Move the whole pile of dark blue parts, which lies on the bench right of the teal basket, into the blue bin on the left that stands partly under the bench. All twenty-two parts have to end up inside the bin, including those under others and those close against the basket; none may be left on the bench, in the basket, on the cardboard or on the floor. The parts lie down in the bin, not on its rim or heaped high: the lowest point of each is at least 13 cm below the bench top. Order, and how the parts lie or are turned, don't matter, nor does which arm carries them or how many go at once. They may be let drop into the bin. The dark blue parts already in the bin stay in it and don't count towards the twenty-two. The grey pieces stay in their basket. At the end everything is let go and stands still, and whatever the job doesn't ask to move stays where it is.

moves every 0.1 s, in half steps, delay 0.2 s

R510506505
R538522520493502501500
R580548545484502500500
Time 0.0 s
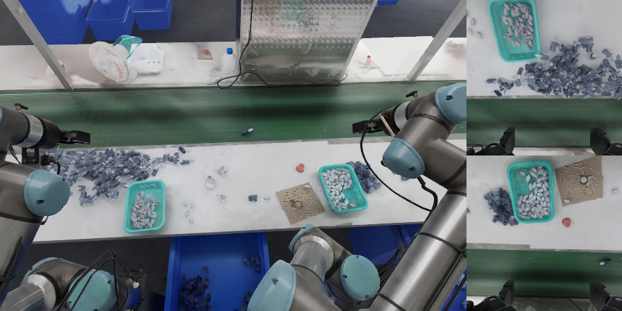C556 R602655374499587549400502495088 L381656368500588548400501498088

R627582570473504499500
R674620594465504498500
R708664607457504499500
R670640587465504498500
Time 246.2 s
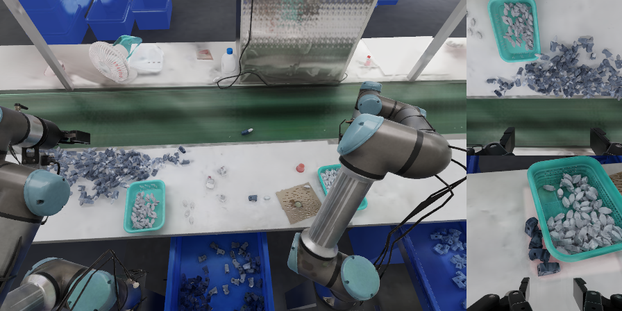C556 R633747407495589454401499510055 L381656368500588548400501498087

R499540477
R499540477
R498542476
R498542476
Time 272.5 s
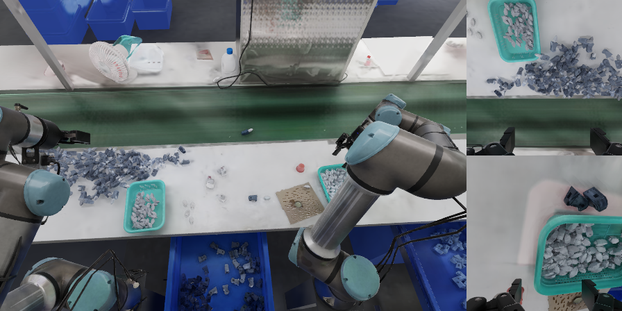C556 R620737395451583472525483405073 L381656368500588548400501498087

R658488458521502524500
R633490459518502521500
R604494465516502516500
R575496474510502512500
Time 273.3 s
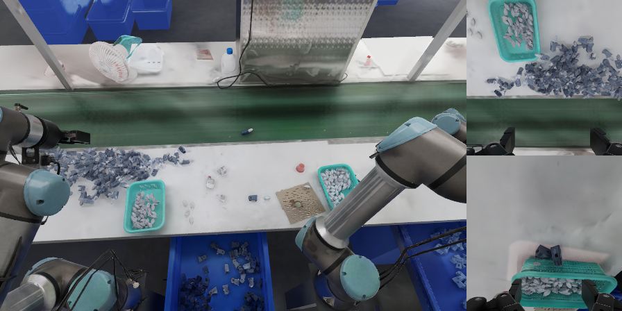C556 R650734388438577484525499403073 L381656368500588548400501498087

R502504499
hold
hold
hold
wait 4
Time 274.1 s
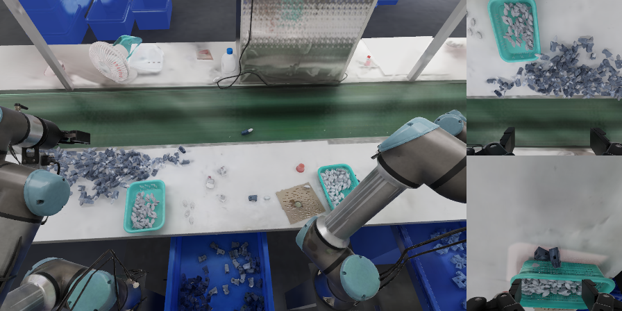C556 R651735388437576484524500403073 L381656368500588548400501498087

R496510498
R493520498500502500500
R489530496500504500500
R485536497
R481538495500506500500
R478540495500506500500
R476538494
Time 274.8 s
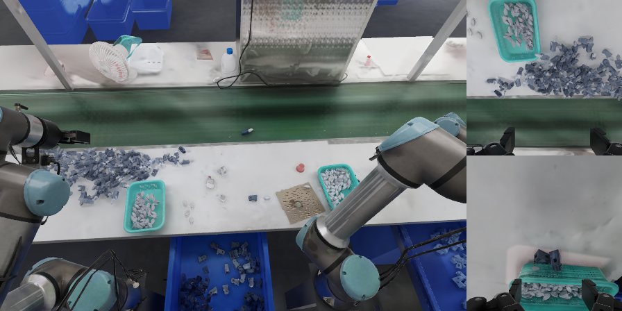C556 R649739387437576485523500403073 L381656368500588548400501498087

R474538493
R472536495
R472534495
R469534495
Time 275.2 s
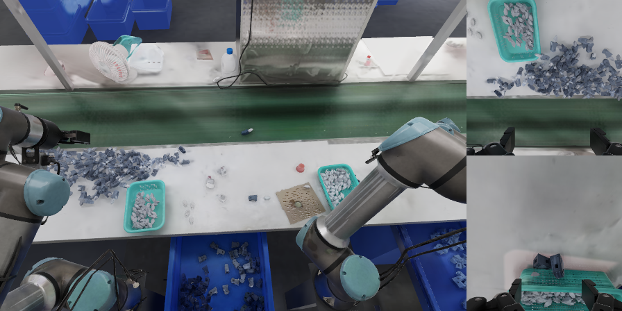C556 R647744386437576486521500402073 L381656368500588548400501498087

R469534495
R469534495
R469532495
R471532496
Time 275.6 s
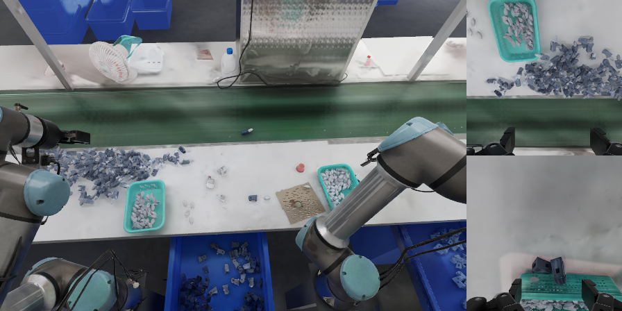C556 R643748386437576486521500402073 L381656368500588548400501498087

R471532496
R471534496
R469534495
R469536495
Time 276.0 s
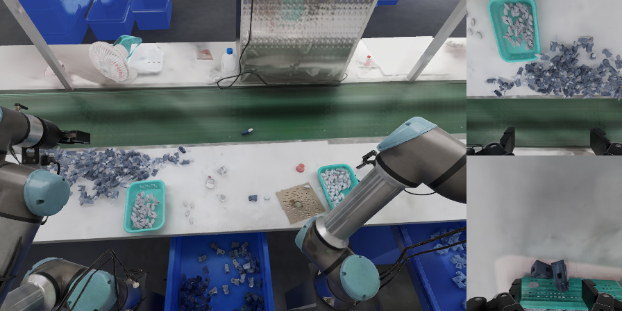C556 R640752385437576486521500402073 L381656368500588548400501498087

R469536495
R473530496
R479524497
R485516497500500500460
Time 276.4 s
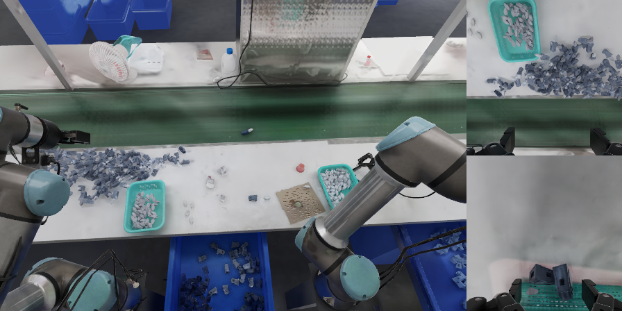C556 R636756384437576486521500402073 L381656368500588548400501498087

R490510498500500500460
R494504500500500500460
R496502501
R498500501500500500460
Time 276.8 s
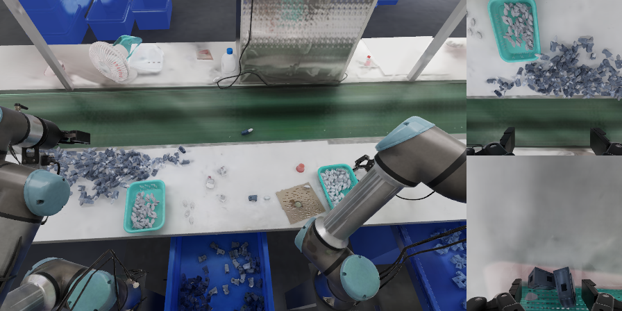C556 R635758384437576486521500402058 L381656368500588548400501498087

R498500501500500500460
R498500501500500500460
R498500501500500500460
hold
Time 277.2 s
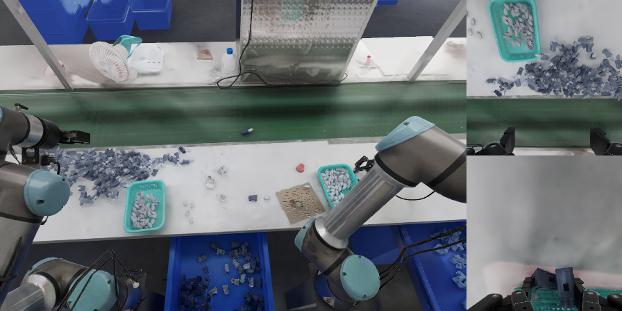C556 R634758384437576486521500402051 L381656368500588548400501498087

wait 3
R528464508
R557428512
R574384516
R581352515
R563374512
R541370508
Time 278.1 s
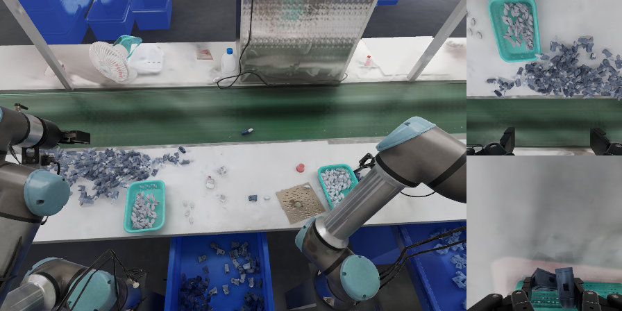C556 R640750385436576486521500402050 L381656368500588548400501498087

R524370503
R513398502
R508424501
R506454500
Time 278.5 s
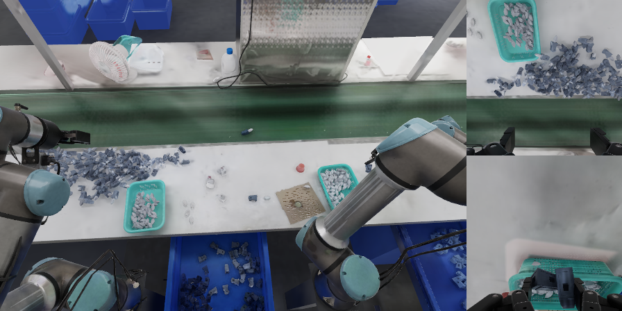C556 R645735386436576486521500402050 L381656368500588548400501498087

R503474500
R503486500
R503490500
R503494500
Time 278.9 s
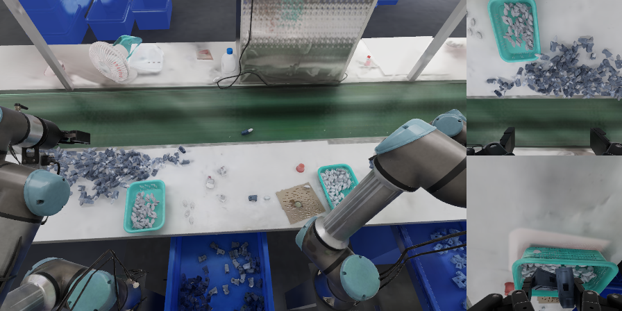C556 R645730386436576486521500402050 L381656368500588548400501498087

R503496500
hold
hold
hold
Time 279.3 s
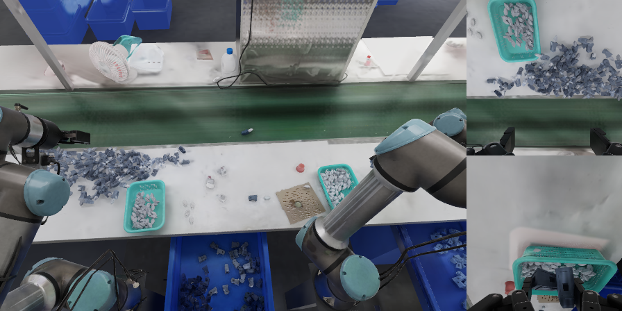C556 R646729386437576486521500402050 L381656368500588548400501498087

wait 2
R493502501499498498490
R474506509500494497490
R445510518498488494490
R405516527498482491490
R367522534498474486490
R328528538497466481490
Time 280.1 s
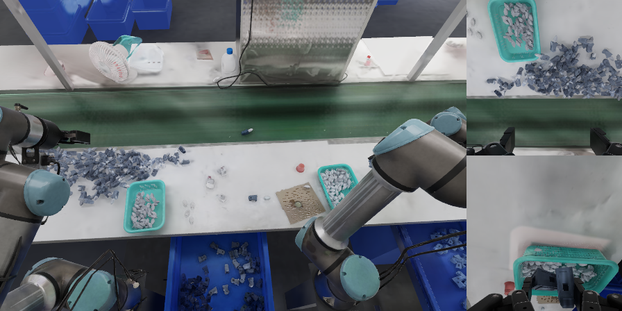C556 R642730388438577484524499403050 L381656368500588548400501498087

R290532536499458477490
R256536527501452473490
R303528517500462479490
R283532503503458476490
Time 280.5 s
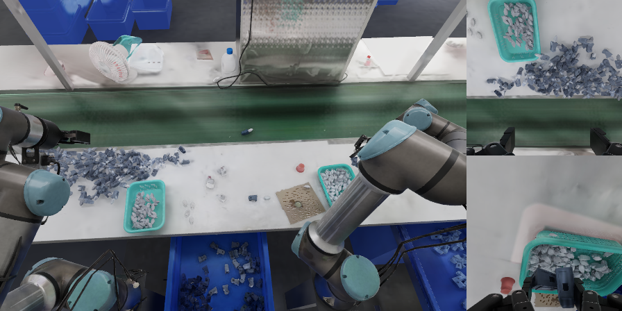C556 R621733392448582476538496407050 L381656368500588548400501498087

R263534485506454476490
R229540464511448473490
R282532464508456478490
R265534442512454477490
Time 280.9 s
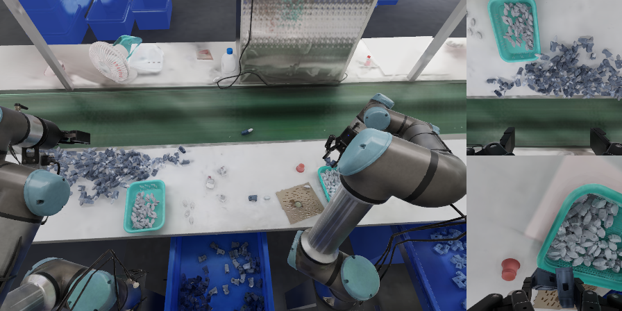C556 R594737393462587469553493416050 L381656368500588548400501498087

R256534415516450476490
R305528427513460481490
R288530401517454480490
R282532375520452480490
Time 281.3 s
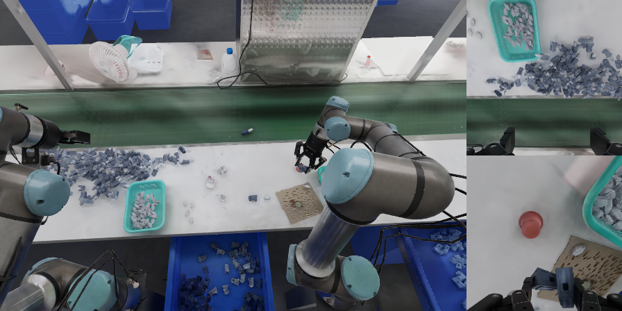C556 R565741386477592467568491427050 L381656368500588548400501498087

R326526393517462486490
R318528365521456485490
R319530341524454488490
R316530313527450488490
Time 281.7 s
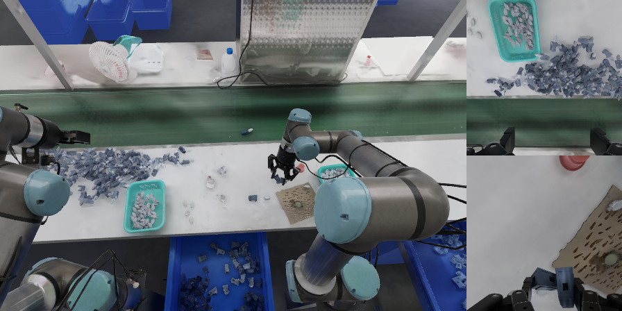C556 R542744374489595471579491440050 L381656368500588548400501498087

R359524345522460492490
R368524331523458493490
R385522323525458495490
R393522308527456498490
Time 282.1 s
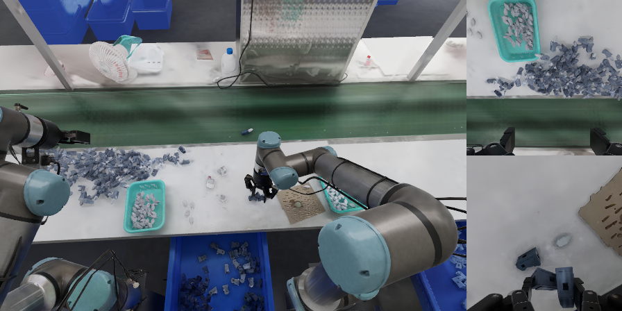C556 R522747354498598480589492455050 L381656368500588548400501498087

R403522302527456501490
R421520307525460502490
R440518323522464505490
R456516346518470506490
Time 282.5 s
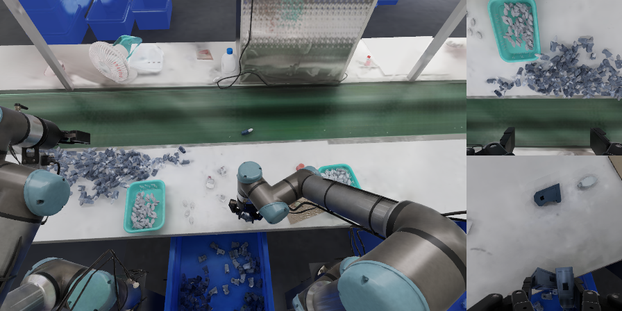C556 R509750332502600491596495471050 L381656368500588548400501498087

R471512375514476504490
R482508408511482504490
R491506440507488502490
R496504464504492502490
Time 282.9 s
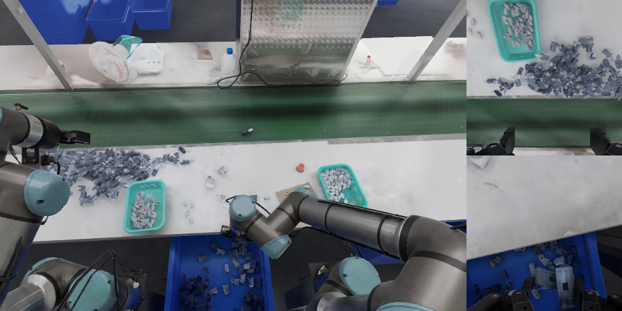C556 R504752315501600498598499483050 L381656368500588548400501498087

R499502480
R499502490
R500502494
hold
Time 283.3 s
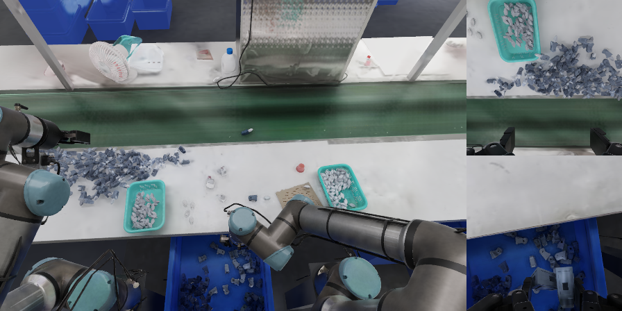C556 R503752311500600500599500486050 L381656368500588548400501498087

hold
hold
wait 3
R500496500500500500539
R500494500500502500539
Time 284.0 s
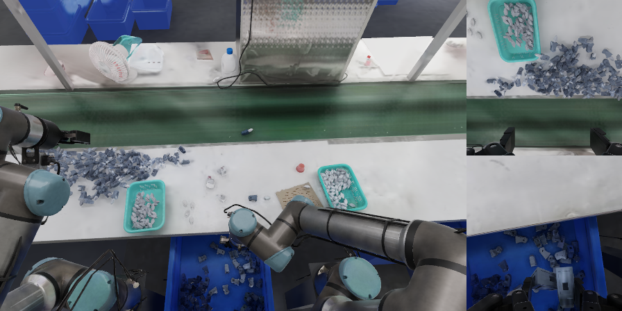C556 R503752310500600500599500486050 L381656368500588548400501498087

R500484500500502500539
R498476501500502500539
R498444501500500500530
R498416501500500500515
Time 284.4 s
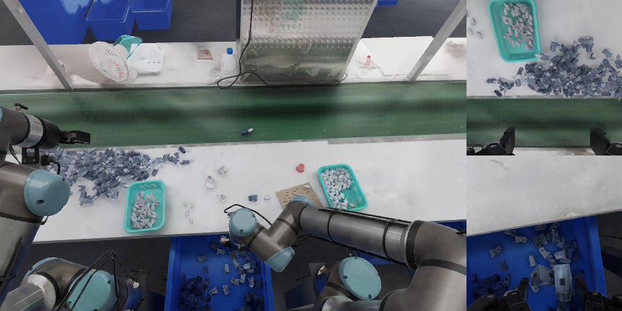C556 R504751310500600500599500486073 L381656368500588548400501498087

R498380501
R498352501
R500376500
R500410500
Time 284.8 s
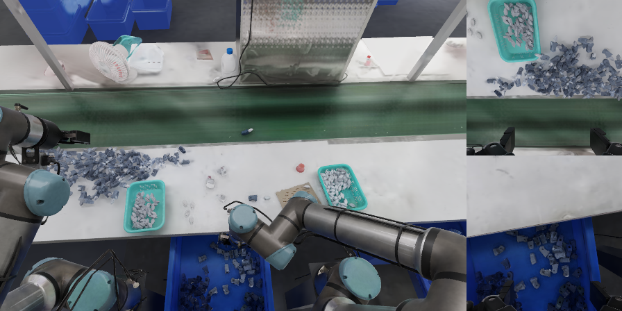C556 R503741310500600500599500486088 L381656368500588548400501498087

R500446500
R500472500
R500486500
R500492500
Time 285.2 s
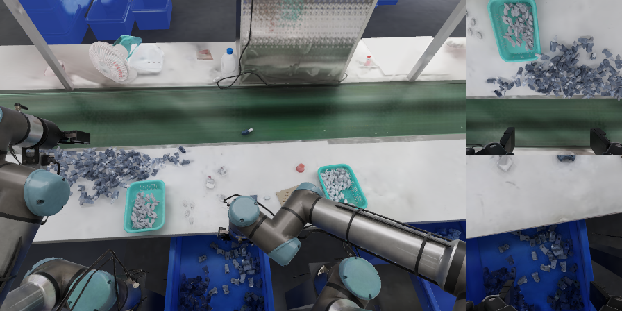C556 R503730310500600500599500486088 L381656368500588548400501498087

R498496501
hold
hold
hold
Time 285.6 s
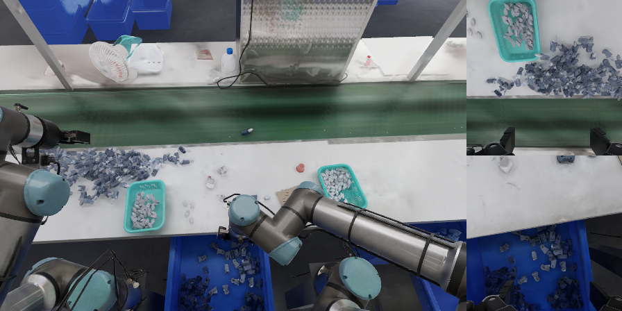C556 R503729310500600500599500486088 L381656368500588548400501498087

hold
hold
hold
hold
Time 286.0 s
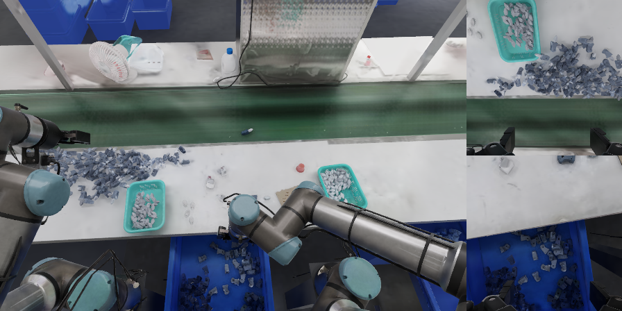C556 R503729310500600500599500486088 L381656368500588548400501498087

hold
hold
hold
hold
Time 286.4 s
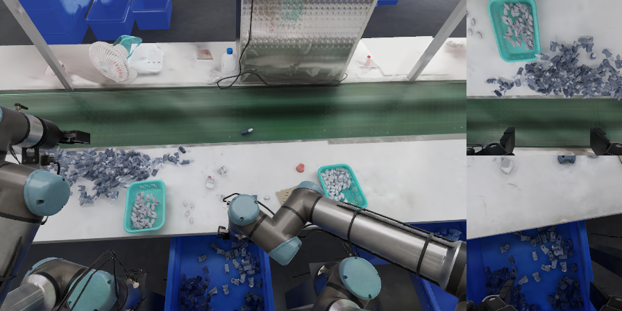C556 R503729311500600500599500486088 L381656368500588548400501498087

hold
hold
hold
hold
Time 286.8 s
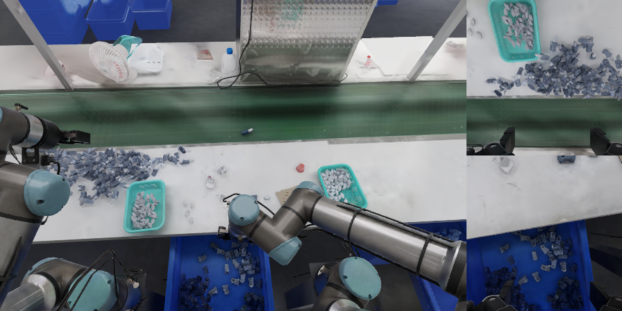C556 R503730310500600500599500486088 L381656368500588548400501498087

done
